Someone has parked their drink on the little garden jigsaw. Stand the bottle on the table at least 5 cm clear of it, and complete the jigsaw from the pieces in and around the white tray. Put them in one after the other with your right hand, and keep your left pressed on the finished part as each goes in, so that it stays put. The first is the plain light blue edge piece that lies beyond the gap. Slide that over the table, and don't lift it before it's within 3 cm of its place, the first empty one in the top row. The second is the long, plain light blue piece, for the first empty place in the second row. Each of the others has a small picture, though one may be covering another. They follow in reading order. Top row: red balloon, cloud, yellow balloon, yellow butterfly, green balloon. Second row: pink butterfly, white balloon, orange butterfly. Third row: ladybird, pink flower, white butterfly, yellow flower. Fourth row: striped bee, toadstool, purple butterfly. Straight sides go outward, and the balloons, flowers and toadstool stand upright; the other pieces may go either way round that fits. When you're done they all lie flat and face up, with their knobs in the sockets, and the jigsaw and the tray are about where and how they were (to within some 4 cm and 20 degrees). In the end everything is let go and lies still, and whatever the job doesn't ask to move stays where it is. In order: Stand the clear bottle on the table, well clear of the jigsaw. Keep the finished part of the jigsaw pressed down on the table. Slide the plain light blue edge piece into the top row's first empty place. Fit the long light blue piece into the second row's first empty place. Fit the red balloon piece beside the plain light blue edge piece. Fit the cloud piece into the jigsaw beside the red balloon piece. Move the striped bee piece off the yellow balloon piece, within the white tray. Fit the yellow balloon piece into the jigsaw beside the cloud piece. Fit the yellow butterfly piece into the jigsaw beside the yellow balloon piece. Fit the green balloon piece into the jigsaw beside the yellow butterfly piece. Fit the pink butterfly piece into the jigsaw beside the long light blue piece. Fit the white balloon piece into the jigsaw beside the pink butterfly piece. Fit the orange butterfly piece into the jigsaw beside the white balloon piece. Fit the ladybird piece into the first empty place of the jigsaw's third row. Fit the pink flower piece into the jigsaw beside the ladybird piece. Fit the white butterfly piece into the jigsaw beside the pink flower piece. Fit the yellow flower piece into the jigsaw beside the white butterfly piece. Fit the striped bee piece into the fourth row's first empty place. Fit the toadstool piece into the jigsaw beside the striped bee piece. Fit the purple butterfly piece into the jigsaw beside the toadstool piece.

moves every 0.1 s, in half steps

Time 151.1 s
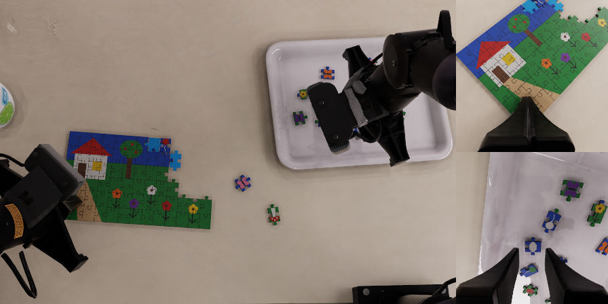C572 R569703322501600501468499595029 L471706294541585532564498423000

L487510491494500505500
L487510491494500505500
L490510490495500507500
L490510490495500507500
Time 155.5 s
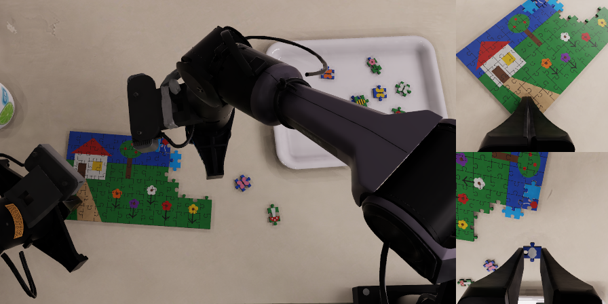C572 R512697316501600503491497600018 L471706294542585532564498423000

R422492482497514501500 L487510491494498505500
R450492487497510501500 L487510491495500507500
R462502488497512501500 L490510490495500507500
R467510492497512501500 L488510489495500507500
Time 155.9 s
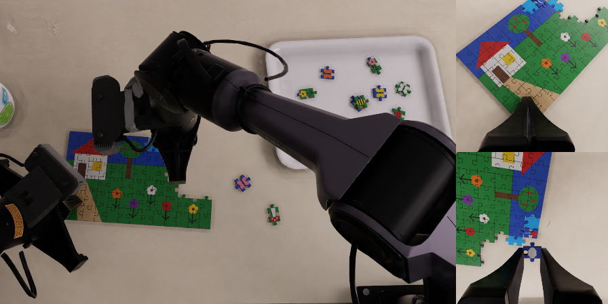C572 R504698315501600503496497600018 L471706294541585532564498423000

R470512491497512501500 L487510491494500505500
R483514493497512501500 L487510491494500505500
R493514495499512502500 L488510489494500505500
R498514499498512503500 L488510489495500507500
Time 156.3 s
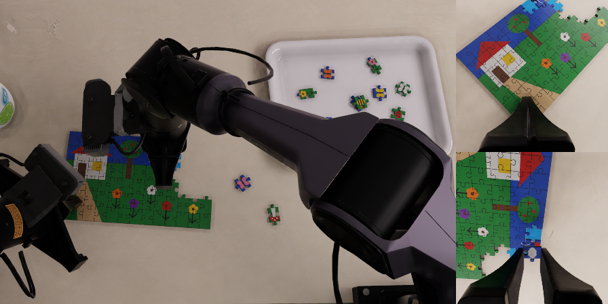C572 R501702314502600502500498600018 L471706294542585532564498423000

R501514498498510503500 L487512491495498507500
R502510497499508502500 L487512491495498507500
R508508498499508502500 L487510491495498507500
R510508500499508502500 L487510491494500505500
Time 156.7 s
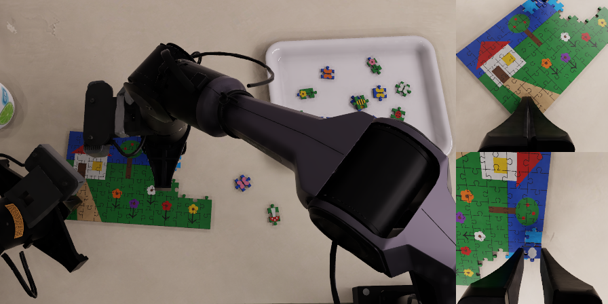C572 R502704314502600502502498600018 L471706294541585532564498423000

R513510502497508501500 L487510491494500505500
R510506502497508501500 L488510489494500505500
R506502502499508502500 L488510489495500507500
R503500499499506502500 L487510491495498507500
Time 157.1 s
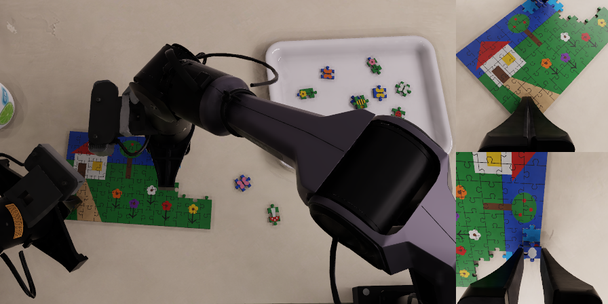C572 R503705314502600502504498600018 L471706294542585532564498423000

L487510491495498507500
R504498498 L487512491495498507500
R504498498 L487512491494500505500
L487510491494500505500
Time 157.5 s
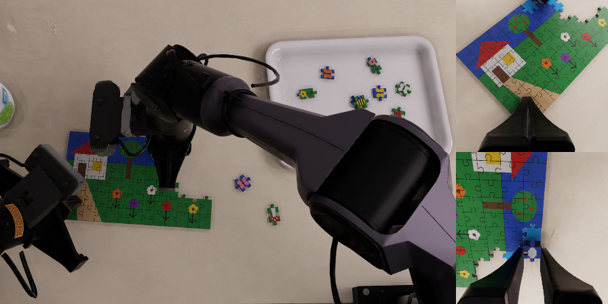C572 R503705314502600502505498600018 L471706294542585532564498423000

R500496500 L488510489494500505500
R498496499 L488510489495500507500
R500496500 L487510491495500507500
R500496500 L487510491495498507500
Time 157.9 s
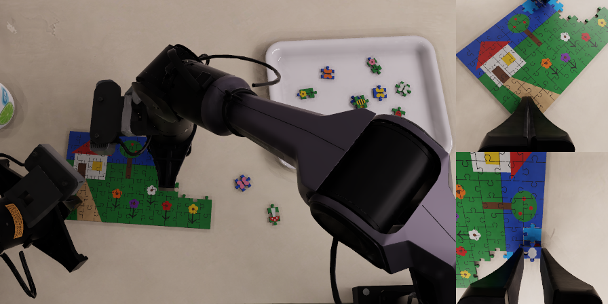C572 R503706314502600501506499600018 L471706294542585532564498423000

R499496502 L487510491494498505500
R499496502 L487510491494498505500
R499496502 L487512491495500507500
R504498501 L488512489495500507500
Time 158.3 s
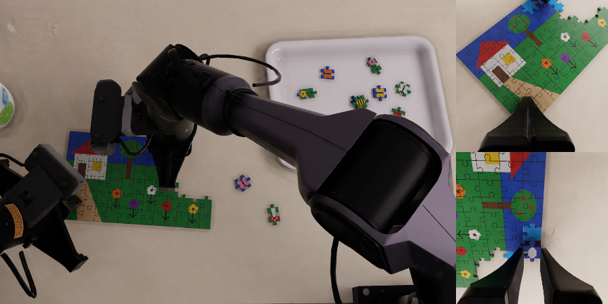C572 R504705314502600501506499600018 L471706294542585532564498423000

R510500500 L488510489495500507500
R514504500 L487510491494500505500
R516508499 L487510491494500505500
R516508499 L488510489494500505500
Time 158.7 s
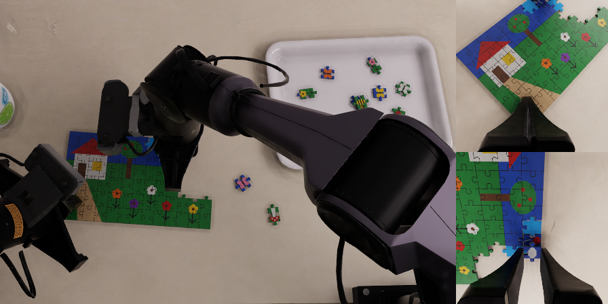C572 R506706314502600501508499600018 L471706294542585532564498423000

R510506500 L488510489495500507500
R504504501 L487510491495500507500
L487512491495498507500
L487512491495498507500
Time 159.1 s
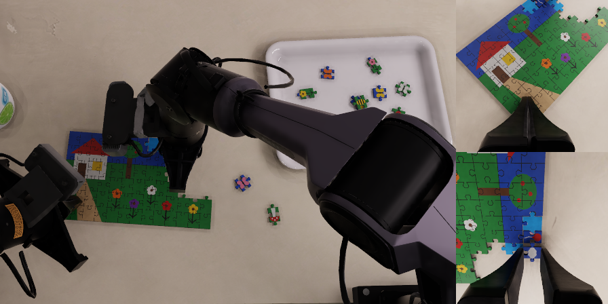C572 R507706314502600501508499600018 L471706294542585532564498423000

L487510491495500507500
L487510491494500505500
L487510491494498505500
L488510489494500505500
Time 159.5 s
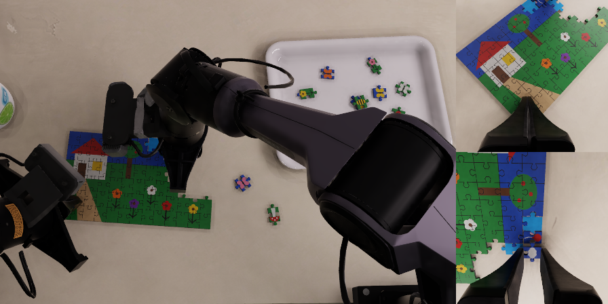C572 R507707314502600501507499600018 L471706294542585532564498423000

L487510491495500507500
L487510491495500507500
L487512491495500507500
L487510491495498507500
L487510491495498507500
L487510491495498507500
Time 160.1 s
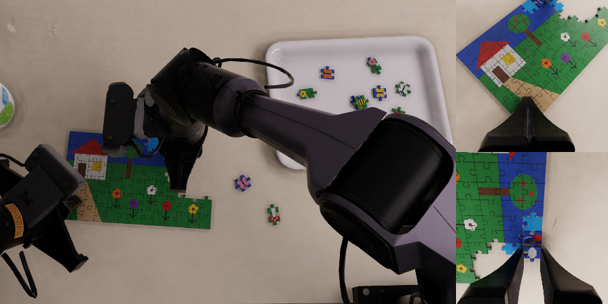C572 R507707314502600501506499600018 L471706294541585532564498423000

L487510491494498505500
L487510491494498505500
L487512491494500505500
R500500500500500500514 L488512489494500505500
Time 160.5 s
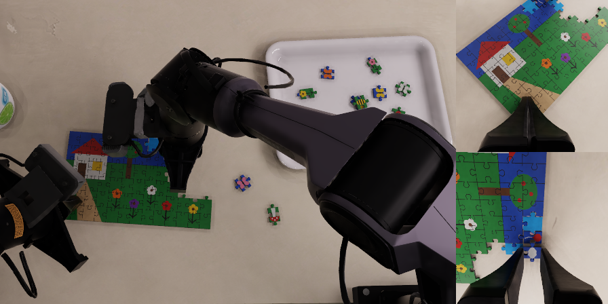C572 R507707314502600501506499600021 L471706294541585532564498423000

R500500500500500500505 L488510489494500505500
L490510490495500507500
L487510491495500507500
L487510491495500507500
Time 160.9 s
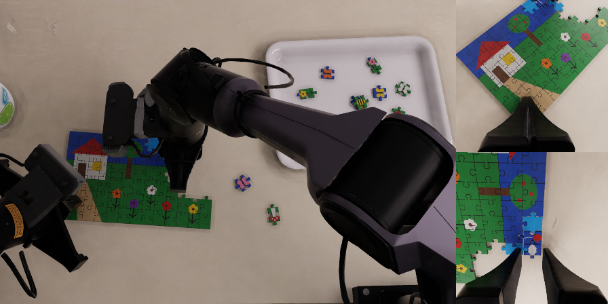C572 R507707314502600501506499600024 L471706294542585532564498423000

L487510491495500507500
L487510491495500507500
R500484500 L487510491495500507500
R500468500 L487510491494498505500
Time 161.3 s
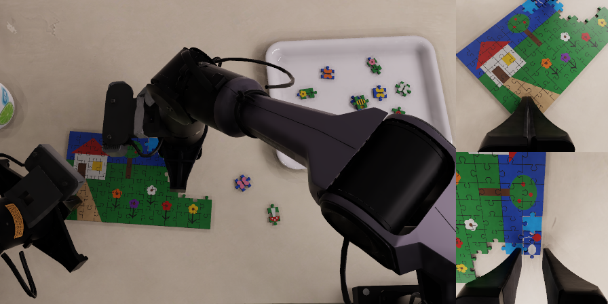C572 R507705314501600502506498600024 L471706294541585532564498423000

R519448504498496499505 L487510491494498505500
R538436509498492499505 L487512491494500505500
R559452517499488497500 L488512489495500507500
R575476518499488497500 L490510490495500507500
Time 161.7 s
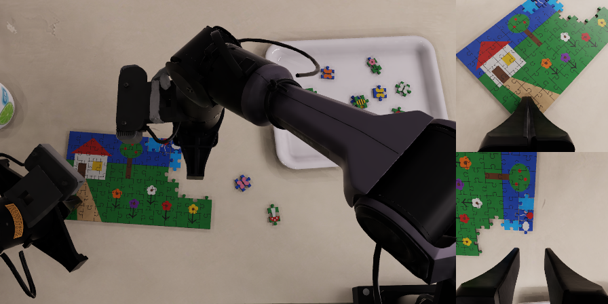C572 R512697316500600502503498600028 L471706294542585532564498423000

R588498517498490496500 L488510492495500507500
R565504511498492496500 L487510491494498505500
R560502515501492498500 L487510491494498505500
R565500518503490499500 L488510492494500505500
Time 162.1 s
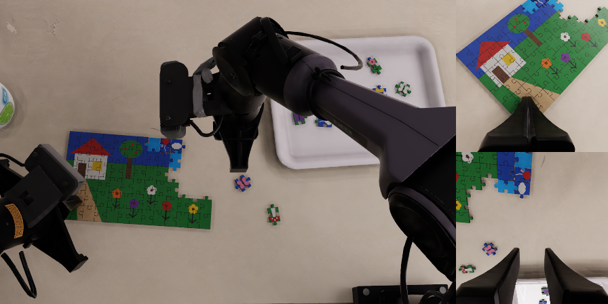C572 R524697318501600501499500600028 L471706294542585532564498423000

R580502521501490498500 L490510490495500507500
R563502517501492498500 L488510489495500507500
R563502517501490498500 L487510491495500507500
R570502519501490498500 L487510491494498505500
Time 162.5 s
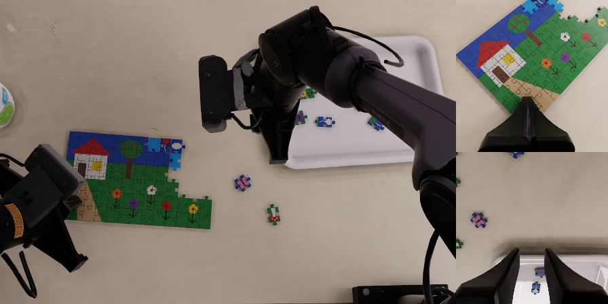C572 R536697321500600500495500600028 L471706294541585532564498423000

R582502523501488498500 L487510491494498505500
R565502518501490498500 L487510491494500505500
R565500518502490497500 L488510489494500505500
R572500519501490496500 L488510489495500507500
